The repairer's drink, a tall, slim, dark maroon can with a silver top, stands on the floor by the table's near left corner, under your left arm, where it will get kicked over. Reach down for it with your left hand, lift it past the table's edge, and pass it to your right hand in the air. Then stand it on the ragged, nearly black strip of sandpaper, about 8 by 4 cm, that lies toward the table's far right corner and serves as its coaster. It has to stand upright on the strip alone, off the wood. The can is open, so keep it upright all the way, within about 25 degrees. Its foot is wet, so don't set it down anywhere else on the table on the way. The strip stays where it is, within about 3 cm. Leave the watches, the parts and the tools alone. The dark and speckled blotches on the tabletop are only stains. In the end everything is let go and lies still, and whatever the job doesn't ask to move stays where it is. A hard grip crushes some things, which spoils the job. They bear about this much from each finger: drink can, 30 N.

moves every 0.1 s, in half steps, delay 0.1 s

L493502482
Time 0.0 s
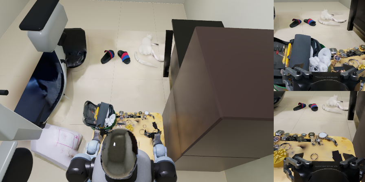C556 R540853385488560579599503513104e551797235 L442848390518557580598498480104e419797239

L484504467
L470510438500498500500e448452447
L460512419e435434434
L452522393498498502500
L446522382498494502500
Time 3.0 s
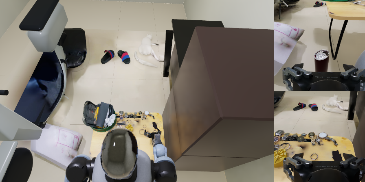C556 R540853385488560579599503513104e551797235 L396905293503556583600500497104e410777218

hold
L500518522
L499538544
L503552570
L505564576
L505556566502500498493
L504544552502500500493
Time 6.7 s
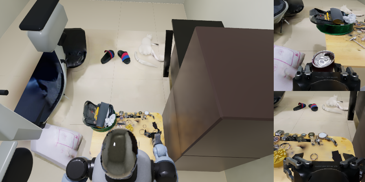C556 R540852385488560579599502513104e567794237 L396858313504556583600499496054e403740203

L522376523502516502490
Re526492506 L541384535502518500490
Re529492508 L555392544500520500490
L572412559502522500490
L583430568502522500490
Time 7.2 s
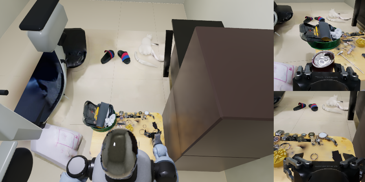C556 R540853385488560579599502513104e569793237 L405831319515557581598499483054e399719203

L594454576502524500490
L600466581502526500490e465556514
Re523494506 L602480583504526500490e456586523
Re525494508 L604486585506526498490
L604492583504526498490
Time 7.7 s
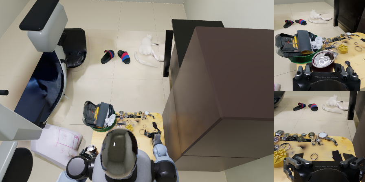C556 R540853385488560579599502513104e571793238 L430824338533557575592499461054e388731210

L602492583504526500490
R489496493502498500500 L602492583504526500490
R477492488502496502500 L602492583504526498490
R460488475504490502500 L602492583504526498490
R450480469508486501500e531474484 L600494583504526500490
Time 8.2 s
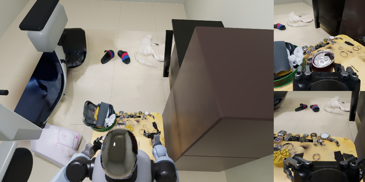C556 R537851384486558580599503515104e573792237 L453825355547558567582499443054e376757228

R435480462510480503500e537468483 L602494583504524500490
R429476461512478503500 L600494583504522498490
R425478463514476503500 L600494583504522498490
R423478465514474505500 L598496583504520500490
R424480473514474505500 L590496578504516500490e527564632
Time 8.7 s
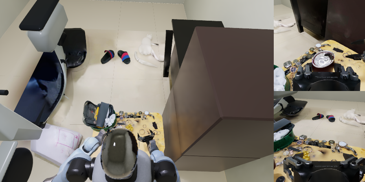C556 R519844376470548582594502533104e579786234 L478825374560557557570499428054e377784258

R424482479512476503500 L581498571502514500490e525544623
R431484491510482501500 L564500558502510502490
R442486498508486501500 L556498548502508500490
R458490501504492502500 L538500531e510508559
R470494504502496502500 L522500525e497496548
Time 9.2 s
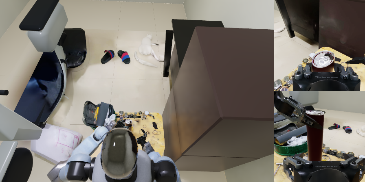C556 R503840373455539580587500549104e581787236 L495826387565556551562499422054e385795282

R486498503 L509498511
L502498506
L498498504
L498498504
L498500502
L498500502
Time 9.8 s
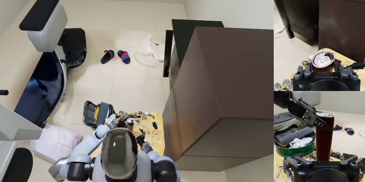C556 R500839374453538580586500550104e580788238 L497825389565556551562500421054e385795287

hold
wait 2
R489504521
R479506540
R468506558
R463510567
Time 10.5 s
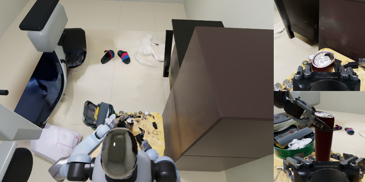C556 R497840379454538580587500550104e578792242 L497826389565556551562500422054e384795287

R468510558500498500493
R475508546500498500493
R484506529500498500486
R487504519500500500486
R495504508500500500486
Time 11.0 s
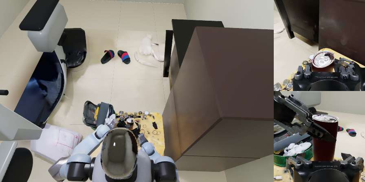C556 R491842391453538580586500551090e572799252 L497825389565556551562500422054e384795287

R496502502500500500486
R498500500500500500486
R498500500500500500486
R498500500500500500486
R500500500500500500486
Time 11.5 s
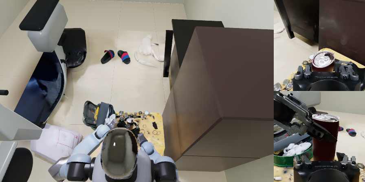C556 R491842391453538580586500551068e571800253 L497825389565556551562500422054e384795287

R500500500500500500486
R500500500500500500486
R500500500500500500486
R500500500500500500486
R500500500500500500486
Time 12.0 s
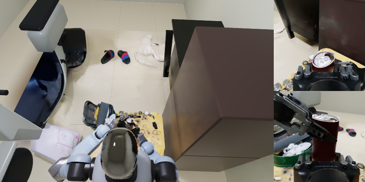C556 R491842391453538580586500551054e571800253 L497826389565556551562500422054e384795287

R500500500500500500493
R500500500500500500493 L500500500500500500534
R500500500500500500493 L500500500500500500534
L500500500500500500527
L500500500500500500509
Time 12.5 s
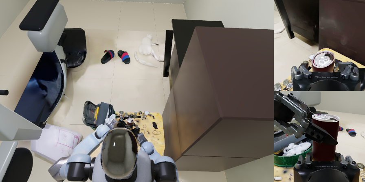C556 R491842391453538580586500551054e571800253 L497825389565556551562500422086e384794287

hold
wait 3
R512500503 L489498493
R525500508 L479498483
R553500516500504500490 L462498471e446460480
R570500521500506500490 L453498459e434444475
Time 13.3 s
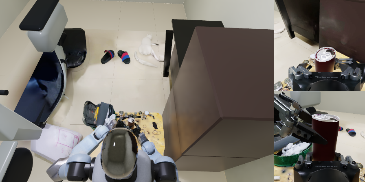C556 R494842392453538580586500550054e572799253 L494825388565556551562500422087e381792285

R592502526500516500490 L447498456
R604502527500526500490 L451498453
R608504527500534498490 L459496465
R604500529500536500490 L470500470e457448489
R600500527500536502490 L485498483e468460506
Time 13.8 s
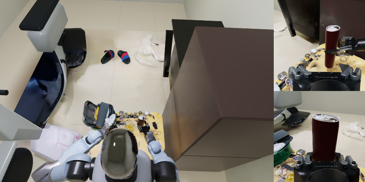C556 R518842399470538588595500532054e573798250 L483824379565556552562500422087e368780278

R602500527500538500490 L495504490
R602506527498536500490 L504498496
R602508527498534500490
R594516527500528500490 Le489486515
R578522523502522500490 Le487482519
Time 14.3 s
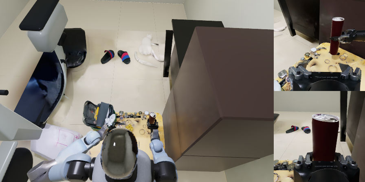C556 R543843406498538592600500502054e565800249 L481824377565556551562500422087e364775278

R557532514500514500490
R537534509500508500490e515502517
R519528507e521498515
R508522503 Le489484517
R502512500 Le489484517
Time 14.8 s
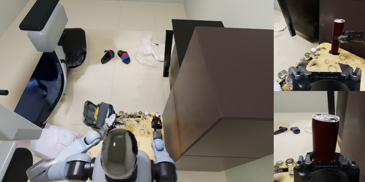C556 R553850409507538592600500493054e565802252 L481824377565556551562500422087e363773280

R502504500
hold
hold
R502506502
R504512504
R506518504
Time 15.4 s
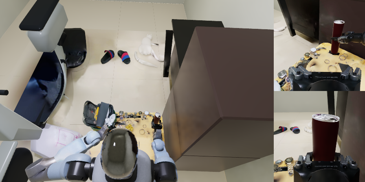C556 R554852409507538592600500493054e566802253 L481824377565556551562500421087e362772282

R504518504
R502516502e515498509
R500512500e517496507
R502508500
R500504500
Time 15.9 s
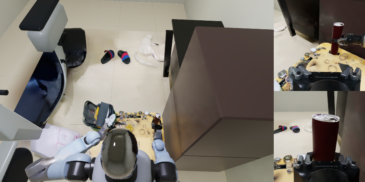C556 R554855409507538592600500493054e567802254 L481824377565556551562500422087e362772282

hold
hold
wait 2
R500500500500500500536
R500500500500500500536
R500502500498500500529
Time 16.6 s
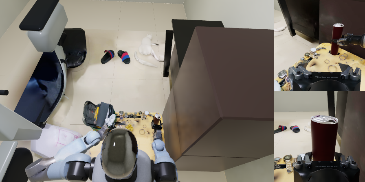C556 R554855409507538592600500493069e568802254 L481824377565556551562500422087e362772282

R500502500498500500511
hold
hold
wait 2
R498490478
R497482456
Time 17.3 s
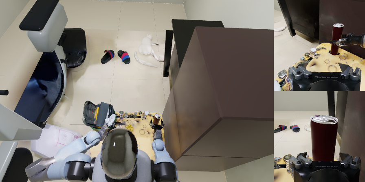C556 R554855409507538592600500493088e568801253 L481824377565556551562500422087e362772282

R494472420
R493462398
R492464410
R493470432
R498482468
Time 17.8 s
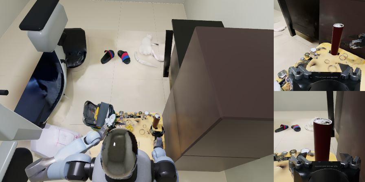C556 R553848390507539592600500493088e570793238 L481824377565556551562500422087e362772282

R499496488
hold
hold
hold
hold
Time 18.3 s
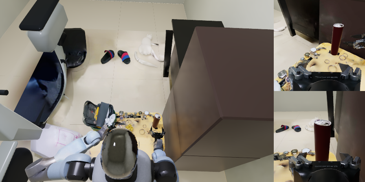C556 R553847388506538592600500493088e571791235 L481824377565556551562500422087e362772282

hold
hold
hold
hold
hold
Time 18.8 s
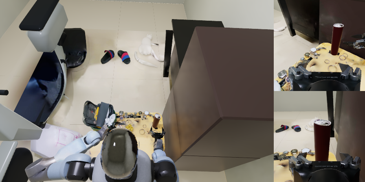C556 R553847388507538592600500493088e571791234 L481824377565556551562500422087e362772282

hold
hold
hold
hold
hold
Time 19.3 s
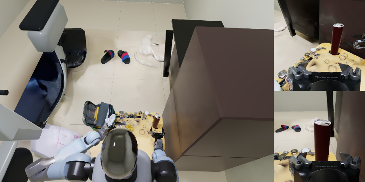C556 R553847388507539592600500493088e571791234 L481824377565556551562500422087e362772282

done
